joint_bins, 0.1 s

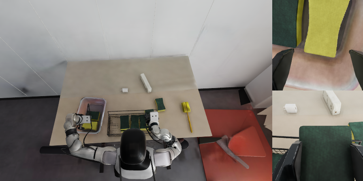R joints -27 -35 8 -51 98 53 -79, 292 -84 166, 88 21 -42, 19 -98 -9, 50. L joints -33 92 -28 33 -9 -24 -80, 231 381 92, 14 -11 -98, -99 -7 -13, 70. Camera -82 -21 1110, 50 3 -86, 3 -100 -2

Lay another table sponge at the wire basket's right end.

128 128 128 128 128 128 128 109 128 128 128 128 128 128 128 220
